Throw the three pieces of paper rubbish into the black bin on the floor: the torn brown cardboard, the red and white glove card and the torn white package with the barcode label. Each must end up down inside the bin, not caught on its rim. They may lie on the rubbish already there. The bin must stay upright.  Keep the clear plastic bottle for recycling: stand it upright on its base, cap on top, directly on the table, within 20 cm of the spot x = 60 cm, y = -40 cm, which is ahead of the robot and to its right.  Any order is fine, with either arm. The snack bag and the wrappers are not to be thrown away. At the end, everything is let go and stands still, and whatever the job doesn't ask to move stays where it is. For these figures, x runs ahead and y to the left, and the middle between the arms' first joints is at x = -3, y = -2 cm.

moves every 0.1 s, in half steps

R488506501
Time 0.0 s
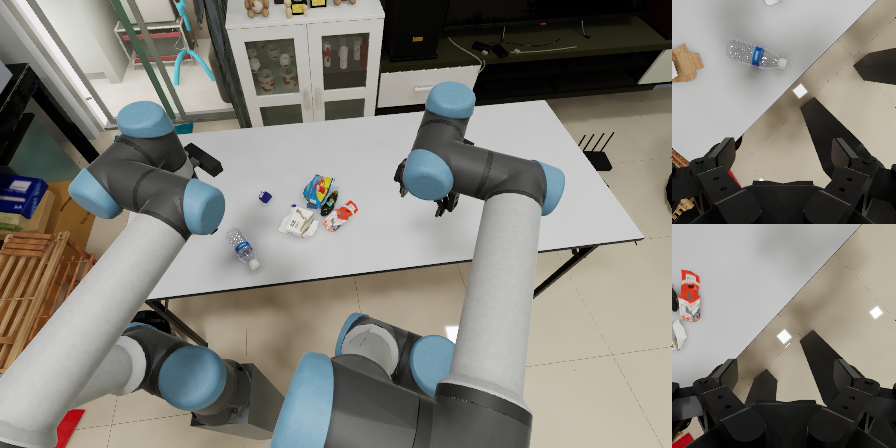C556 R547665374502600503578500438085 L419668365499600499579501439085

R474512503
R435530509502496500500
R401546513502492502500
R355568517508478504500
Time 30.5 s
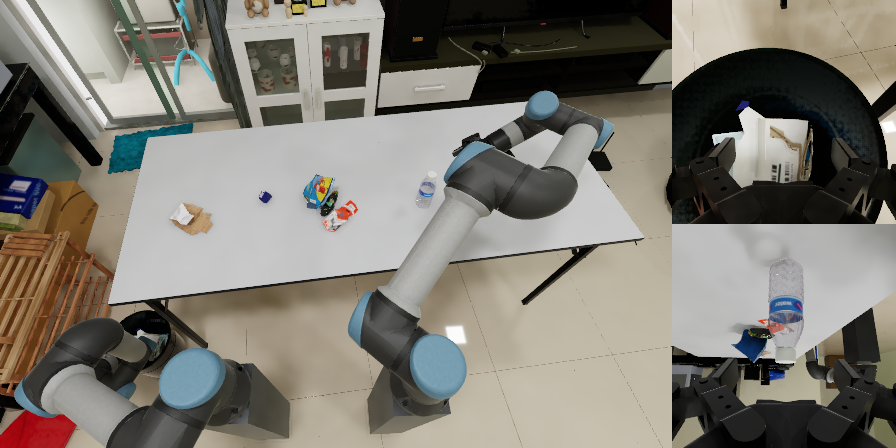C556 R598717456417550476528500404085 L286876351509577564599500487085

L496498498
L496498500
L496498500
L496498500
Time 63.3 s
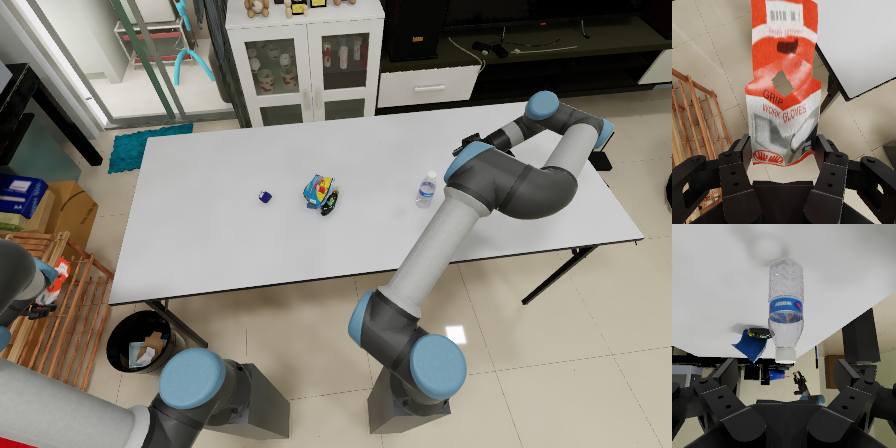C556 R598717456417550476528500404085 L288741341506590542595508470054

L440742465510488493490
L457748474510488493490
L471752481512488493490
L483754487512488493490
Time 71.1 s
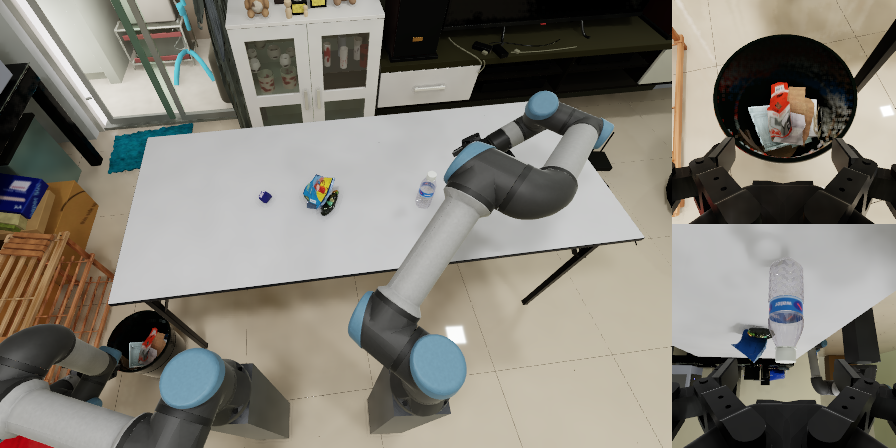C556 R598717456417550476528500404085 L277853325507582557599500487085

hold
hold
hold
hold
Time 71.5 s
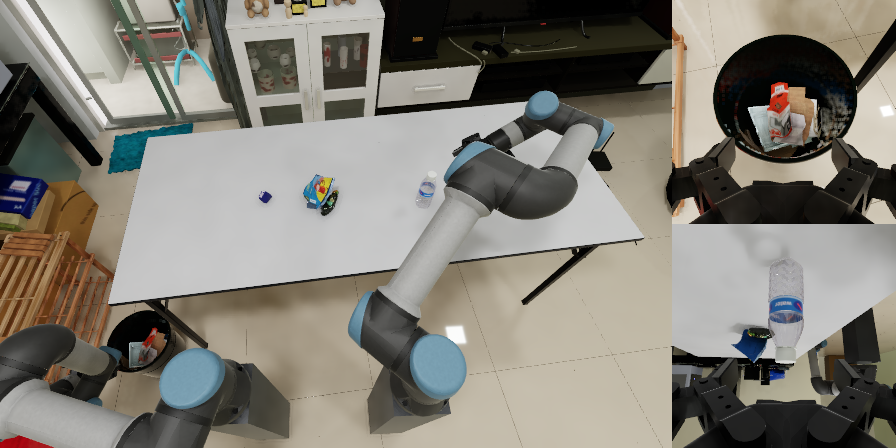C556 R598717456417550476528500404085 L277853325508582557599500487085

done
